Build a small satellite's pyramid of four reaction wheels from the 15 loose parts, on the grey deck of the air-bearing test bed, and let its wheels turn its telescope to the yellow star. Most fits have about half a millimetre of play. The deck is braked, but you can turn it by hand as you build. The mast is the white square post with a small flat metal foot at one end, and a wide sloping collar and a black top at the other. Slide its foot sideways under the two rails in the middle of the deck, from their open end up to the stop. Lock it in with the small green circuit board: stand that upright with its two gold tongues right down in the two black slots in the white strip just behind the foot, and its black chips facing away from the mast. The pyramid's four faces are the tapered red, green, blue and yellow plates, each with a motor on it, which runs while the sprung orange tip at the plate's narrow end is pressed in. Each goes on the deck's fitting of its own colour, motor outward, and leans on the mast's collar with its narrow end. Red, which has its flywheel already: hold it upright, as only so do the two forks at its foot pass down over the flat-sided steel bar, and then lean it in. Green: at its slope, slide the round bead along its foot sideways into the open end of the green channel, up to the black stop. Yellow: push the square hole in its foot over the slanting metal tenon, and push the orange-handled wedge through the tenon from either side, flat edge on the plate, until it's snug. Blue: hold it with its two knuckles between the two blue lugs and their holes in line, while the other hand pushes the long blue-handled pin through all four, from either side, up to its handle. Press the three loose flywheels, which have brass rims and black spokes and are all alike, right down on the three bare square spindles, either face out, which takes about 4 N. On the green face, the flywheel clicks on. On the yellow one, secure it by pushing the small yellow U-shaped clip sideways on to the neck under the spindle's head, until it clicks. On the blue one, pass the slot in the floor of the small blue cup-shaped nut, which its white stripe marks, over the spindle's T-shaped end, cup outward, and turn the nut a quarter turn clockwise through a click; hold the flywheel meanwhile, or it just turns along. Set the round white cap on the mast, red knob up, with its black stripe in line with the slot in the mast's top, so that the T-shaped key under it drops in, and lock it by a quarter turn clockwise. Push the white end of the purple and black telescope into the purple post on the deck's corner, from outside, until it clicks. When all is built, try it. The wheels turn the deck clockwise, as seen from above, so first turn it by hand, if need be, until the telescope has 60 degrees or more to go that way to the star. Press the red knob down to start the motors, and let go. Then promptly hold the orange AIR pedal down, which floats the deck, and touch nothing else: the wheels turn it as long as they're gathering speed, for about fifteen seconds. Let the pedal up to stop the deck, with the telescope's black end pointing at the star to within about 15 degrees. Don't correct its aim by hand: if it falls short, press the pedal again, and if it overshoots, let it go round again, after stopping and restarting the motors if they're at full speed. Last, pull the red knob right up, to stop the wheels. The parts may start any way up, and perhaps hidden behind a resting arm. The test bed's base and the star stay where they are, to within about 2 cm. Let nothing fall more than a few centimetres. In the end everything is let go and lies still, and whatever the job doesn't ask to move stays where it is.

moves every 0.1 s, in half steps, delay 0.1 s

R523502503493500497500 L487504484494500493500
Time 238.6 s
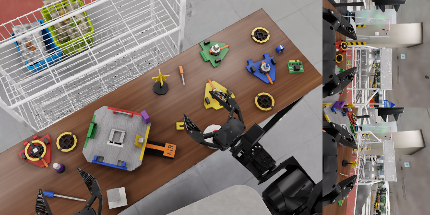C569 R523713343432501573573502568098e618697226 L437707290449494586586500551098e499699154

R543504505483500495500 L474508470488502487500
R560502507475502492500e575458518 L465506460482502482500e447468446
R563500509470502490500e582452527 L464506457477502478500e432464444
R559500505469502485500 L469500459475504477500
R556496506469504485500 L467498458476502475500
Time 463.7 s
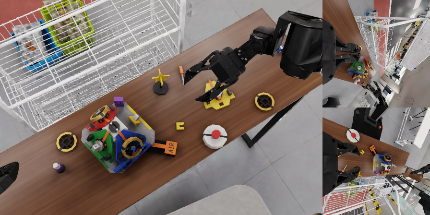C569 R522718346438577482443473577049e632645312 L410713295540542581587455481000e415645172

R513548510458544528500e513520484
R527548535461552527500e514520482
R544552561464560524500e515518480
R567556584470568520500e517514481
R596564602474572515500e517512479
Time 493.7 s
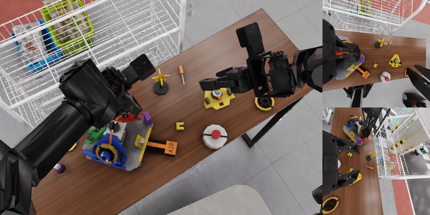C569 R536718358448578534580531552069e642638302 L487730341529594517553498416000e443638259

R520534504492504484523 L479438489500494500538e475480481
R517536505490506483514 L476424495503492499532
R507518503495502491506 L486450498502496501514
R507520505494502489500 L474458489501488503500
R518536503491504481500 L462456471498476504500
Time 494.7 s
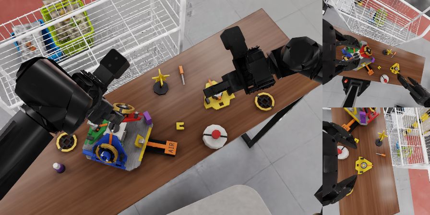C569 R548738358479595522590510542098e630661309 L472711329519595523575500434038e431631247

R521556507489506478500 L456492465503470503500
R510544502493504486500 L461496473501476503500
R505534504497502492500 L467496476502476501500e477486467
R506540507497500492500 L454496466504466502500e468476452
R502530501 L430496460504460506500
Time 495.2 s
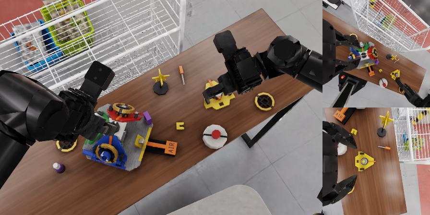C569 R552749360493598517592500539098e623667311 L464710320513595527588501453038e425633240

R496508500 L441498459505462504500
R495498502 L446498458507462503500
R496498500 L447500456507462503500
R496498498 L448502457507462503500
R496498498 L448504457507462503500
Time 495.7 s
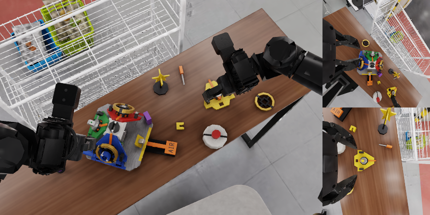C569 R553752360494599516592499539098e621669312 L450710309500594534599505487038e416633222

R496498500 L448510453508464501500
L449514451509464499500
L451522452509464499500
L453530452511464500500
L470522468507478499500
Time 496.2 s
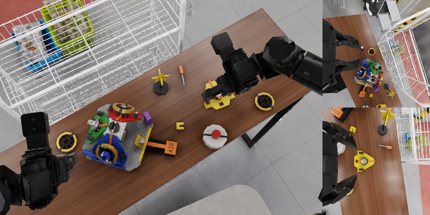C569 R552752360494599516592500539098e621669312 L437713298487591540598505521038e411638203

L479534476507482499500
L475548483511474500500
L480552475505476498500
L484552487504482500500
L480550501506484500500
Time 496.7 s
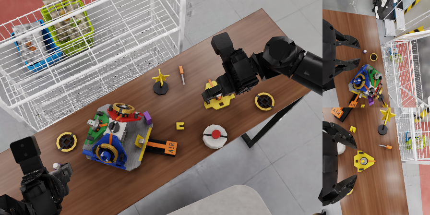C569 R552752360494599516592499539098e621669312 L432724293480588543592502540038e411644193

L486552498503488497500
L485540500503490499500
L485526500502490501500
L488522504
L486518507
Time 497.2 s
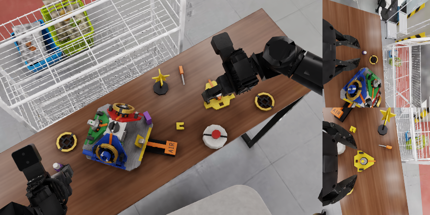C569 R552752360494599516592499539098e621669312 L430734293477587544588499548038e412648192

L486516507
L487514505
L487512505
L489512506
L489512506
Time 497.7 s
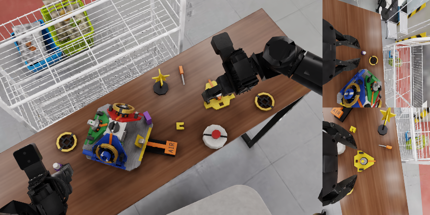C569 R552752360494599516592499539098e621669312 L429738294477587544588499548038e412649194

L488510504
L488504502
L490500503
L493498501
L493498501
L491498501
L491498501
L493498501
L494498500
L496498500
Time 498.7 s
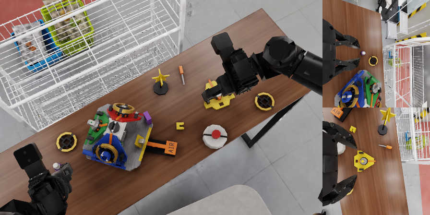C569 R552752360494599516592499539098e621669312 L428739295477587543588499548038e412650195

hold
hold
hold
R496520505501500503500
R492542510
R494546504
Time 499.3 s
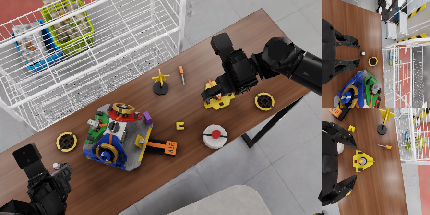C569 R551754361493598517592500539098e620670312 L427739295476587543587499549038e412650195

R497538501500502500500
R499530502
R499526502
R497514501499500502476
R500504500499500502476
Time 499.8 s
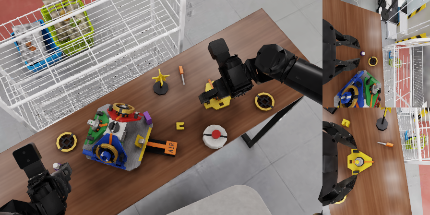C569 R550762362493598517592500538096e618673312 L427739295476587543587499549038e412650195

R503500499500500500479
R503502499500500500485
R502502501500500500485
R502500501500500500485
R503484499
R503466499
R500454504
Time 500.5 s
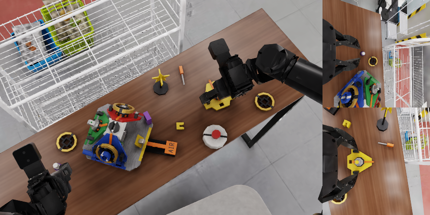C569 R551761361492598516592501538090e618672312 L427739295476587544587499549038e412650195

R497452507
R497470507
R498486506
R499496502
R499496502
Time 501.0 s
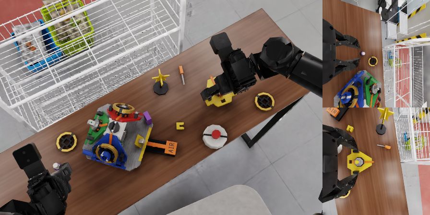C569 R551754362492598517592501538090e620670312 L427739295476587544587499549038e412650195

R499496502
R499496502
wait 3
R485486489503496503490
R470474479504492506490
R454472464504484512490
R448476457506480518490
R461484464505484513490
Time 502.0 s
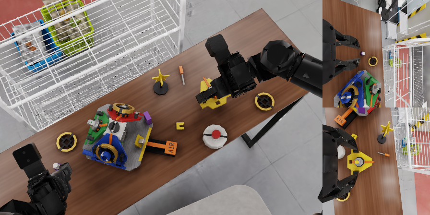C569 R543749357484597519589506546090e622669311 L427739295476587544587499549038e412650195

R461486463507482514490
R450484458509478519490
R467490465505484513490
R469492466507482514490
R456486465511478520490
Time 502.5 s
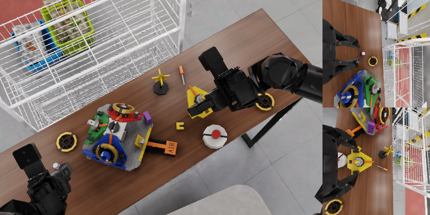C569 R533745349468592522579513560090e627667309 L427739295476587544587499549038e412650195

R450486453512474522490
R453488452514474523490
R455488451515476521490
R455488451515476521490
R453490452517478522490
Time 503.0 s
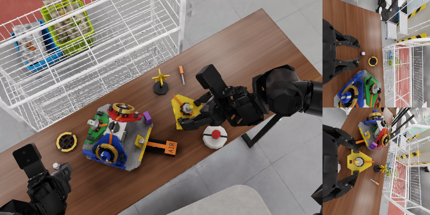C569 R520740340445579525561517578090e632666304 L427739295476587544587499549038e412650195

R453492451518478520490
R449494445518478520490
R448492448519480521490
R443492444517480522490e496522490
R443494444518482520490e489530489
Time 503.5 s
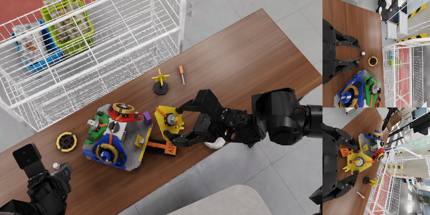C569 R507736330426561527542510590090e634669300 L427739295476587544587499549038e412650195

R463498463510488513490
R464500466506492511490
R460498475511492511490
R460502466507492509490
R469500476508494507490
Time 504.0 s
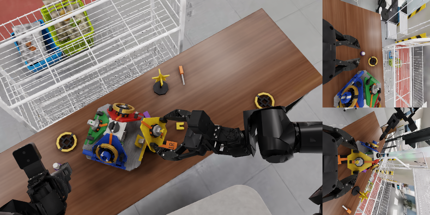C569 R496734322417549526532504595090e632675298 L427739295476587544587499549038e412650195

R479500483504496506490
R481504488
R481508492501498503490
R481504494
R483506493
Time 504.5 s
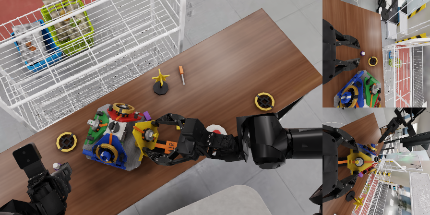C569 R490735320414545525529501596090e629680297 L427739295476587544587499549038e412650195

R483504493502498501490
R485504494
R485504494501498503490
R489502495
R495504496
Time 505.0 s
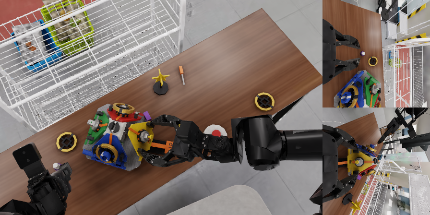C569 R487735319414543525528500596090e626683297 L427739295476587544587499549038e412650195

R497502497
R497500497
R498500495
R498500495
R497500497
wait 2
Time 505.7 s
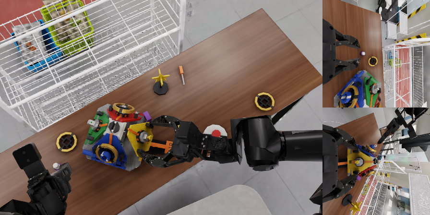C569 R487736319413543525528500596090e626683297 L427739295476587544587499549038e412650195

hold
hold
R498500499
R496498498501500503490
R494496500
R494500498
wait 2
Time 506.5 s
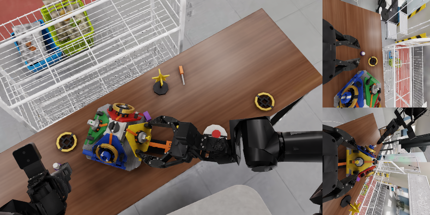C569 R485735318413542525528500596090e625684296 L427739295476587544587499549038e412650195

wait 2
R497502501499502502490
R495504502
R496506500
R496504500
R496502500
